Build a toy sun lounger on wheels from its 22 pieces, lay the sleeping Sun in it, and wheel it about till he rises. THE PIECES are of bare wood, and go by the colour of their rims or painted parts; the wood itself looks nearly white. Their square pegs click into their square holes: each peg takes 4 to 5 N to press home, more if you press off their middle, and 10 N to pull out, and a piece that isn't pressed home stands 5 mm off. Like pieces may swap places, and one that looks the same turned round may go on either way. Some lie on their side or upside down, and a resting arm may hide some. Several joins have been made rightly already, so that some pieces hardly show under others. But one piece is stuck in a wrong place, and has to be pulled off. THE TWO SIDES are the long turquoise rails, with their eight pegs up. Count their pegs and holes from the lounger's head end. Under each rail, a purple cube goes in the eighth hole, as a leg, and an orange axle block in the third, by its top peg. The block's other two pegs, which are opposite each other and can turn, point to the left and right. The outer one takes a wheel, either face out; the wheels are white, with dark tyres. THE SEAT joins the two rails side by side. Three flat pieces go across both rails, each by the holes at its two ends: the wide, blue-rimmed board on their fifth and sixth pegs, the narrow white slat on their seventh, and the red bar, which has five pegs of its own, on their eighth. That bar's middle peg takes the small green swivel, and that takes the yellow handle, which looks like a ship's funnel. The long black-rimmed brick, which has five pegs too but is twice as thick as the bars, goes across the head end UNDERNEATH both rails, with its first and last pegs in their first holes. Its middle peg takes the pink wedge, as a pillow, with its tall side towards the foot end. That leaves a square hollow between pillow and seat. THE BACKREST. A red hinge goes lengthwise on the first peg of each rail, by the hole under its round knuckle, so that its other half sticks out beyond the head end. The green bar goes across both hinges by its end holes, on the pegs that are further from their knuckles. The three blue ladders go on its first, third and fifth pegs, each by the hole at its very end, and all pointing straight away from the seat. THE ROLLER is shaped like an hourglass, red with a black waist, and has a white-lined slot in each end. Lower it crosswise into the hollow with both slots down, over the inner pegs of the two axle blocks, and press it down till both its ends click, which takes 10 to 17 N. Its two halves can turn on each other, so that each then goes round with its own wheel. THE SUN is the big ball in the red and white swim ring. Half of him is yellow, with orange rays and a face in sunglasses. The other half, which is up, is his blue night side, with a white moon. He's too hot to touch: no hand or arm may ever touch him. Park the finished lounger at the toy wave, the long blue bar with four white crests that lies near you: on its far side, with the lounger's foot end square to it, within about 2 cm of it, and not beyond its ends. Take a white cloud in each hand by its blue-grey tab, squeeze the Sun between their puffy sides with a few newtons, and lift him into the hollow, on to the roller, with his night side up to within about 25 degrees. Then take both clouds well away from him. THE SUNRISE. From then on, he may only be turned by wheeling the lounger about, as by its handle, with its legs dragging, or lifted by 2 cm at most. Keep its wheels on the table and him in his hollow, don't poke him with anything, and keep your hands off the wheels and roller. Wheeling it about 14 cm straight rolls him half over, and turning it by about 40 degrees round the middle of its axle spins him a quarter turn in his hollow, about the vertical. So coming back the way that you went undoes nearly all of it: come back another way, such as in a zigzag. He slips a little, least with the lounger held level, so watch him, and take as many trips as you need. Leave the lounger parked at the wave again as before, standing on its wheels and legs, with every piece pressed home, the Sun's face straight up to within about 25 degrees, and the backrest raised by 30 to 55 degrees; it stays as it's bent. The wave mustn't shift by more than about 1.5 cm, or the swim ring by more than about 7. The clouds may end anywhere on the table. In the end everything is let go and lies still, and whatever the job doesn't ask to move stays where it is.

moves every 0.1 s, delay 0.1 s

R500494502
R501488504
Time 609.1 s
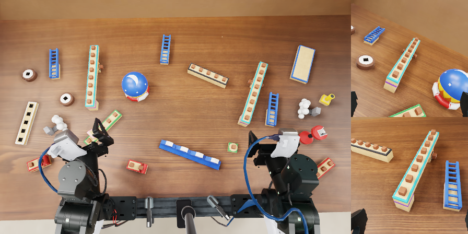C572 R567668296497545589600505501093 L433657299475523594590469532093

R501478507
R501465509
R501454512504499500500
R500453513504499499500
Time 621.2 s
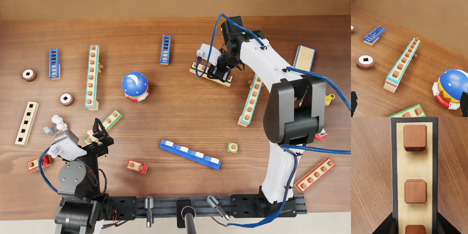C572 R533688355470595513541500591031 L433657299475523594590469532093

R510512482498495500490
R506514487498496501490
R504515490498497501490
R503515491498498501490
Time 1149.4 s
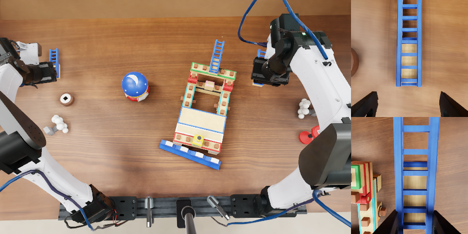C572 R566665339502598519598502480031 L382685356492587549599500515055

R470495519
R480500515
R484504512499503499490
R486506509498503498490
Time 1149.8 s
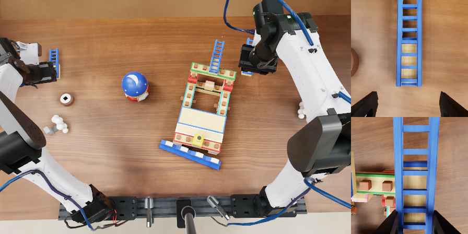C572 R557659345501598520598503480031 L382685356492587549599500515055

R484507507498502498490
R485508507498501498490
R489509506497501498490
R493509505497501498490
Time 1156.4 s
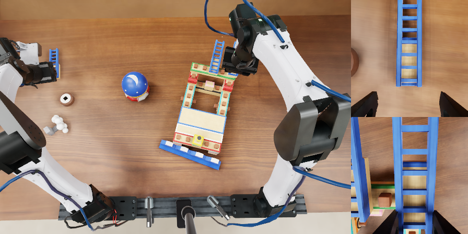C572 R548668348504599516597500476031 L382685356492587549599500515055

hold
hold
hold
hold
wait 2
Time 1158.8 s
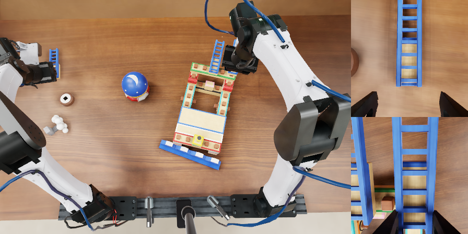C572 R548668350503598518597501476031 L382685356492587549599500515055

R500511497496500499490
R500511496496500499490
R500511497496500500490
R500510497496500500490
R500510497496500499490
R500510497497500499490
R501508497
R500506497
R500506497
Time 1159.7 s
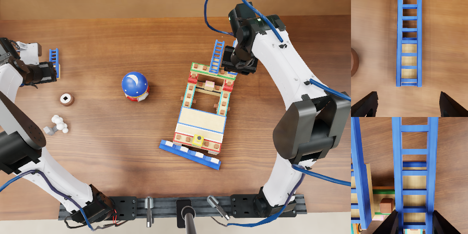C572 R548669350504598517597501476031 L382685356492587549599500515055

R500506497
R500505497
R500505497
R500505497
R500505497
R500505497
R500505497
R500505497
R500505496
R501505496
R501505495
R500505494
R500505494
R500505494
R501505493
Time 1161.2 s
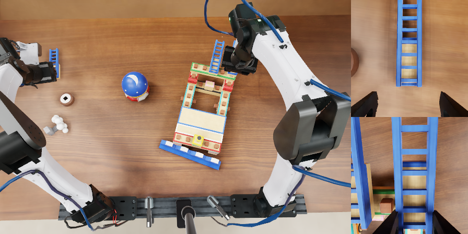C572 R548669350504598518597501476031 L382685356492587549599500515055

R501505493
R501505493
R501505493
R501505493
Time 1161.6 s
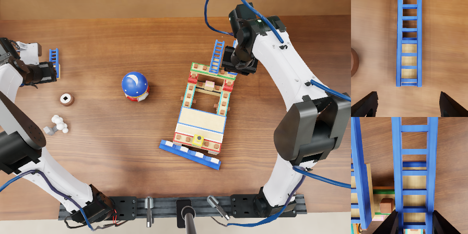C572 R548669350503598518597501476031 L382685356492587549599500515055

R501505494
R501505494
R501505494
R501505494
R501504494
R501505494
R501504494
R501504494
R501504494
R501505494
R501504494
R501504494
R500504494
R500504494
R501501495
R501498496499500500490
R500495496
R499493496
R499493497
R499493499
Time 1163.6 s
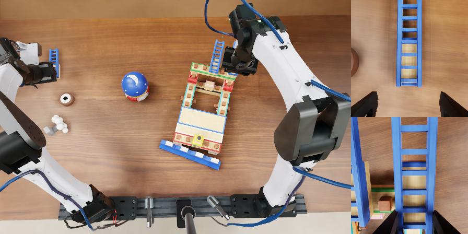C572 R548669349504598517597500476031 L382685356492587549599500515055

R499492501
R499492501
R499492501
R500492501
R500492501
R499493502
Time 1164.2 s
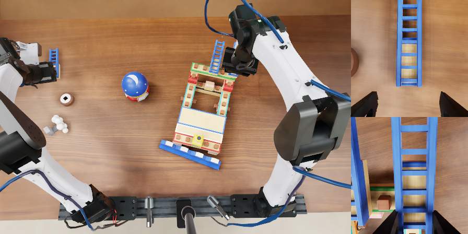C572 R548669348504599516597500475031 L382685356492587549599500515055

R499493504503500501490
R499493505503500501490
R499494504503500500490
R499494504
R499494503
R499494503
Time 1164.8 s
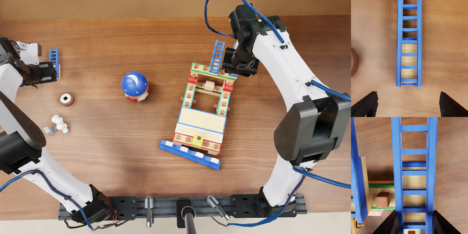C572 R549669348504599515597500475031 L382685356492587549599500515055

R499495502
R499496501
R499497501
R499497501
R499497501
R499497501
R500497501
R500497500
R500498500
R500498500
R500498500
R501498500
R500498500
R500498500
hold
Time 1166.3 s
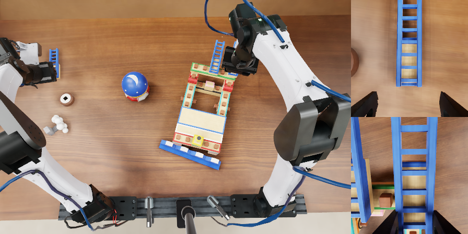C572 R548668348504599516597500475031 L382685356492587549599500515055

hold
hold
hold
R502502500
R504503501499501500490
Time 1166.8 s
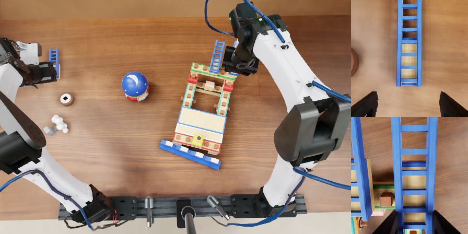C572 R548667348504598517597501475031 L382685356492587549599500515055

R504503500
R503503500
R502503500
R502503500
R503503500
R503503500
R502503499
R501503499
R501503499
R501503499
R501503500
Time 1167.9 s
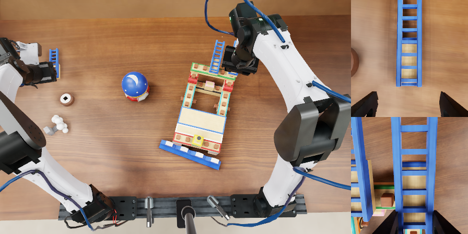C572 R548667349504598517597501475031 L382685356492587549599500515055

R501503500
R501503500
R501503500
R501504500
R501506500
R501508500
R501507500
R500507499
R500507499
R500507499
R500507499
R500507499
R500507498
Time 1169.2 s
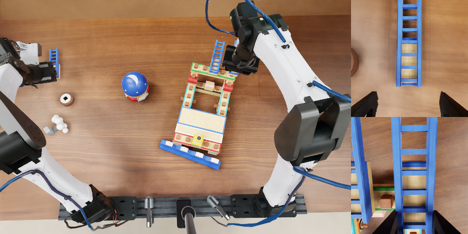C572 R548667349504598518597501475031 L382685356492587549599500515055

R500507497
R500506497
R500504498
R500501499
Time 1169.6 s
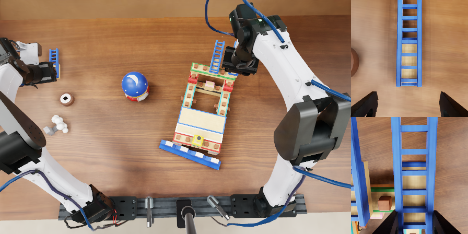C572 R549669349504599517597500475031 L382685356492587549599500515055

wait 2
R498498499
R497496499501500500490
R497496499
R497496499
R497496499
R497496499
R497496499
R497496499
R498496499
R499496499
R499496499
R499496500
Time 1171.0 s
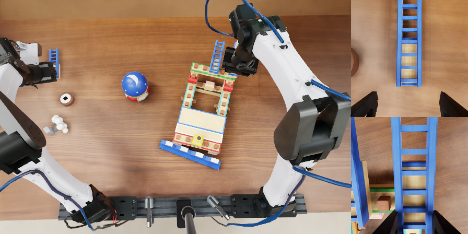C572 R549669349504599516597500475031 L382685356492587549599500515055

R499496500
R499496500
R499497500
R500497500
R500497500
R500497500
R500497500
R500497500
hold
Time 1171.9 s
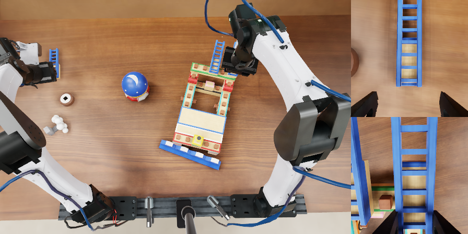C572 R548668348504599517597501474031 L382685356492587549599501515055

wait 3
R502501500
R504503501
R504504500499500500490
R503505501
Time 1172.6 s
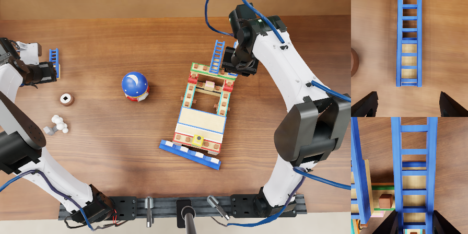C572 R548668348504599517597501474031 L382685356492587549599501515055

R502505501
R502507501498500500490
R502506501
R501506501
R501506501
R501506501
R502506501
R502506501
R501505501
R501505501
R500505501
R500505501
R500505501
R500504501
R500504501
R501504501
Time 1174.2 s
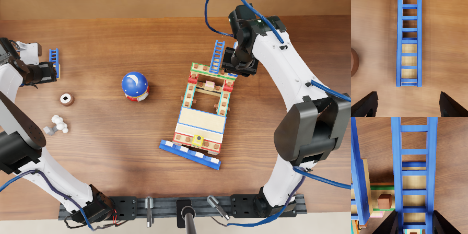C572 R548669348504599516597500474031 L382685356492587549599501515055

R501504500
hold
R500498499
R500498499
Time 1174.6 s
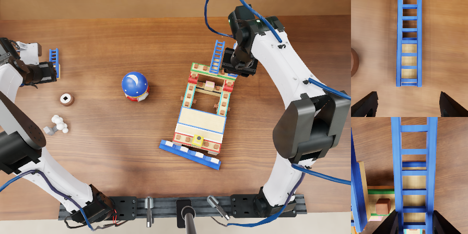C572 R548670348504599515597500474031 L382685356492587549599501515055

R500498499
R500498499
R500498499
R500498499
R500498499
R500498499
R500498499
R499501499502500500490
R498504499503499500490
R498505499
R498507498
R498510497499499500490
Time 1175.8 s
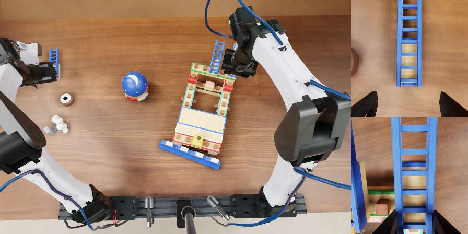C572 R548671348504598517597501474031 L382685356492587549599501515055

R498509497
R498507497
R498508497
R498508498
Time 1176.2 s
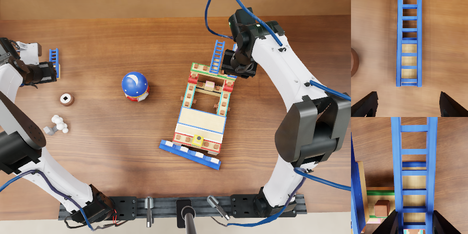C572 R548672348503598518597501475031 L382685356492587549599501515055

R498507498
R499507498
R499507498
R500507498
R500507498
R500507498
R500507498
R500507498
R500507498
R500507498
R501503499
R501499500499501500490
hold
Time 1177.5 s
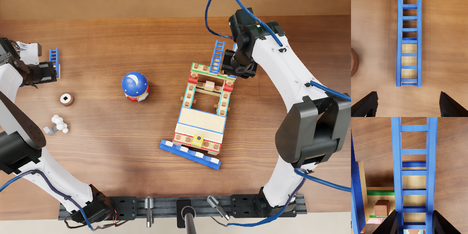C572 R548672348503598518597501475031 L382685356492587549599501515055

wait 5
R500499502
R500499502
hold
hold
hold
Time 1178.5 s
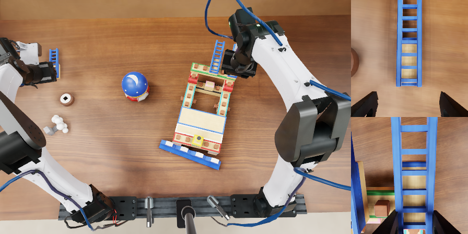C572 R548672348503598518597501475031 L382685356492587549599501515055

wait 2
R500499501501500500514
R500499501501500500510
R500499500500500500508
hold
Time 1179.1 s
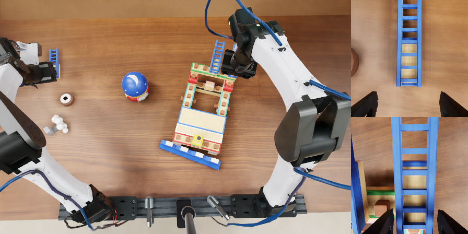C572 R548672348503598517597501475041 L382685356492587549599501515055

hold
R499498502
R500498502
R500498502
R500498501
R499498501
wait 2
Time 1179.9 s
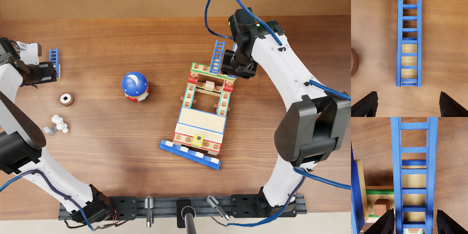C572 R548672348503599517597501475041 L382685356492587549599501515055

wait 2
R499494499502500500500
R498488499503499500500
R498479498
R499469497
R506462496503501501500
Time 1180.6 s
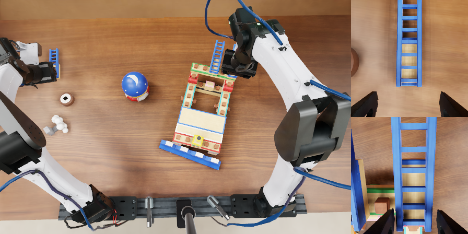C572 R548670348504599516597501475041 L382685356492587549599501515055

R513460495504501501500
R523462491506502501500
R533462488509503501500
R528470488508501500500
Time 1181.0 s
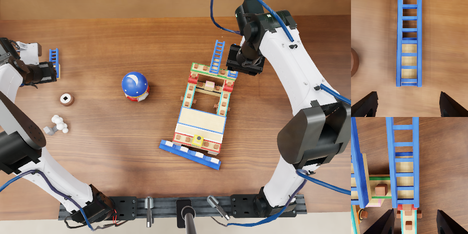C572 R552661346503599517596502472041 L382685356492587549599501515055

R528479481506500500500
R529486478505500499500
R532489475504500499500
R533485473506501499500
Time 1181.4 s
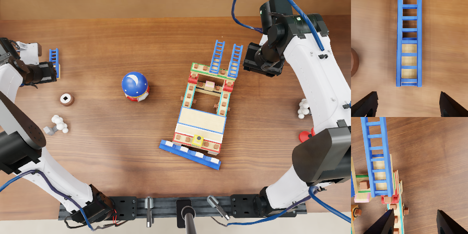C572 R561654342504597524595504469041 L382685356492587549599501515055

R532485471506500499500
R532487469506500498500
R531490467506500498500
R530493465506500497500
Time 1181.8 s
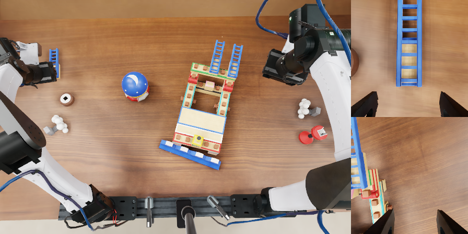C572 R572649334506595530594505465041 L382685356492587549599501515055

R528494464506500497500
R526497462506500497500
R525499460506500496500
R523502460506500496500
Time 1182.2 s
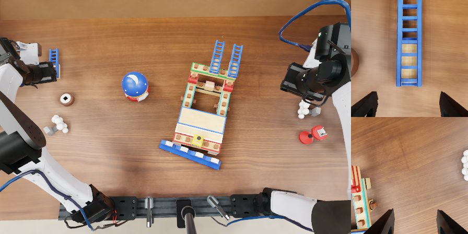C572 R582647324510592537592506462041 L382685356492587549599501515055

R521505460506501495500
R520509459506501495500
R518511458505501495500
R515513462504500494500
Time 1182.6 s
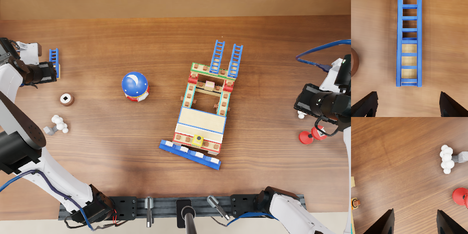C572 R590647311516588544590505457041 L382685356492587549599501515055

R510514468503499494500
R507515474502499495500
R505514478501499496500
R504512483501499497500
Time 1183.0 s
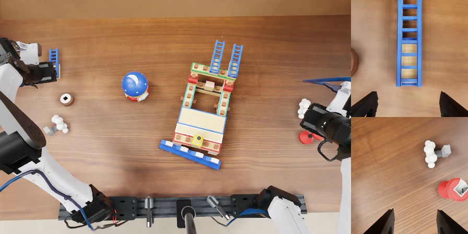C572 R594649301522585548589503455041 L382685356492587549599501515055

R503512486
R502512488500499498500
R501513488500499498500
R501512488501499498500
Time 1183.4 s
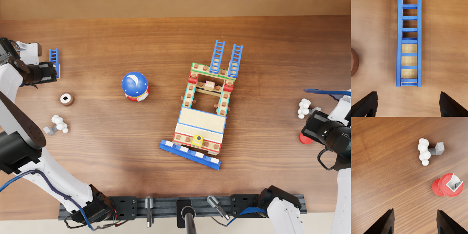C572 R596650298524583550589502454041 L382685356492587549599501515055

R501512488501500498500
R501512489
R500511491
R500510494
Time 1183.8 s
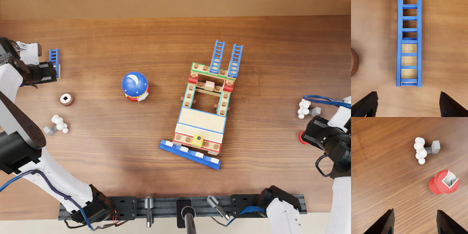C572 R597651295526582551588501453041 L382685356492587549599501515055

R499509496
R499510496
R499510496
R499509496
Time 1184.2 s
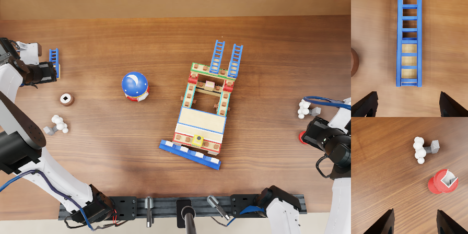C572 R597652295526582551588501453041 L382685356492587549599501515055

R499506497
R499503499
R500502500
hold
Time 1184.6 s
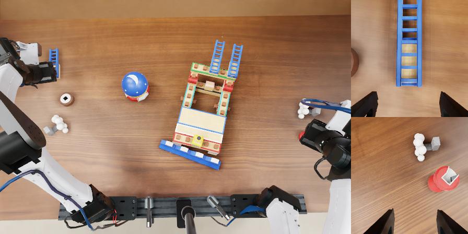C572 R596653294526582551589500454041 L382685356492587549599501515055

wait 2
L500506511
L500510521500501499500
L498511521
L501519512
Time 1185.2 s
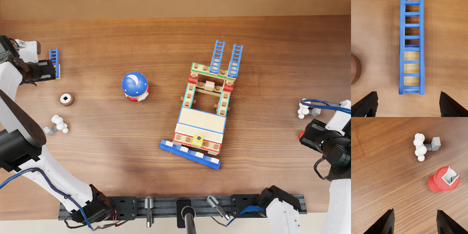C572 R596653294526582551589500454041 L381685359491586550599501515055

L502522503497499498500
L500522501498499498500
L500521500
L501520500
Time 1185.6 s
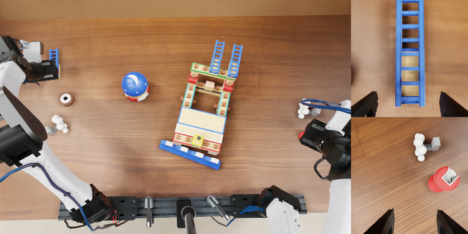C572 R596653294526582551589500454041 L381689361492587549599501515055

L502521498498499498500
L503525497497499498500
L504526496496499497500
L503521497497499498500
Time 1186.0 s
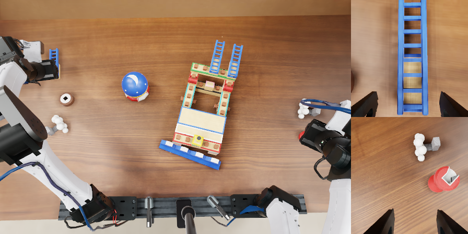C572 R596653294526582551589500454041 L380691362491586551599501515055

L502515499
L502512500
L502513499
L502513499
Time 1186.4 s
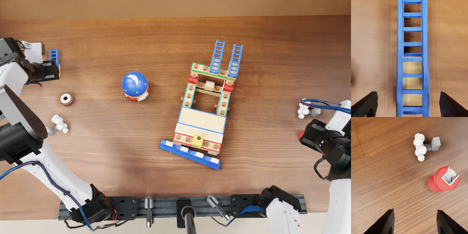C572 R596653294526582551589500454041 L380691362491586551599501515055

L502513499
L502513499
L502512499
L502510499
L501504500
hold
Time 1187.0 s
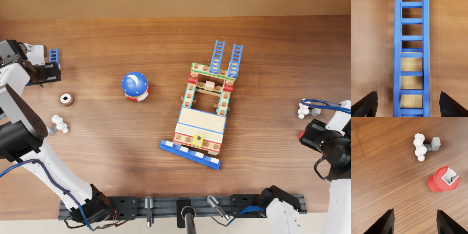C572 R596653294526582551589500454041 L381695362493587549599500515055

hold
L500500501501500501460
L500500501501500501460
L500500500501500500466
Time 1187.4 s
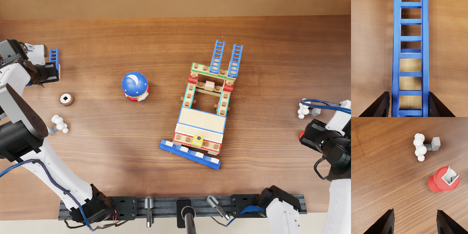C572 R596653294526582551589500454041 L381694362492587549599500515032

L500501498500500500470
L500501498500500500470
L500501498500500500470
L501496499
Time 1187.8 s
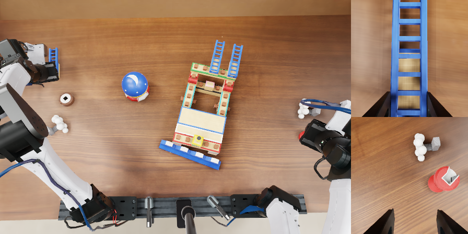C572 R596653294526582551589500454041 L381694362492587550599500515031

L502491500
L502482500
L502474500
L501466501
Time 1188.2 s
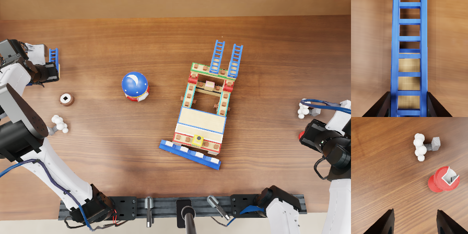C572 R596653294526582551589500454041 L381694362492587549599500516031

L499461504
L497463507504501502490
L496464510506501503490
L495465511507501504490
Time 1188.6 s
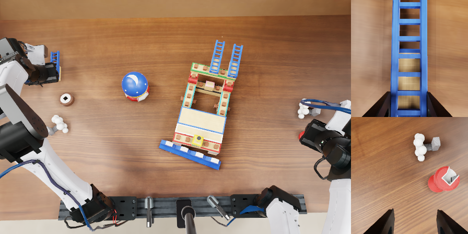C572 R596653294526582551589500454041 L382693359495590544599498516031

L495467510506501504490
L496467510506501504490
L496467510507501504490
L496470509506501504490
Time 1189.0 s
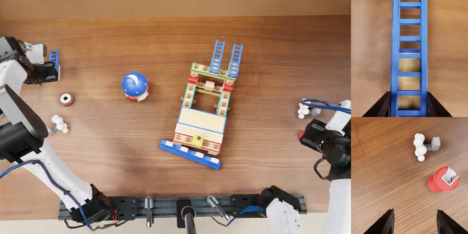C572 R596653294526582551589500454041 L382691360495589545599498516031

L497479507504501503490
L499492504
L502503499
L502506498
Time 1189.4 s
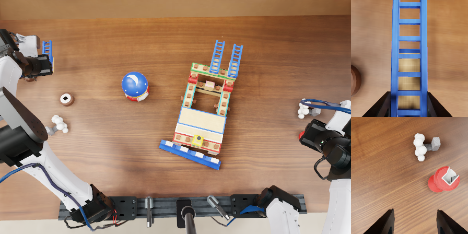C572 R596653294526582551589500454041 L381683363492586550599501515031

L501506498
L501506498
L501505498
L501505498
L501505498
L500505498
L501505498
L501505498
L513502505499501499490
L525500512499502499490
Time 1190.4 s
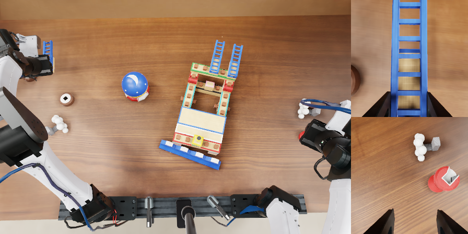C572 R596653294526582551589500454041 L381684363492586550599501515031

L536497517499503499490
L540494520499502498490
L537491521500501499490
L521489518
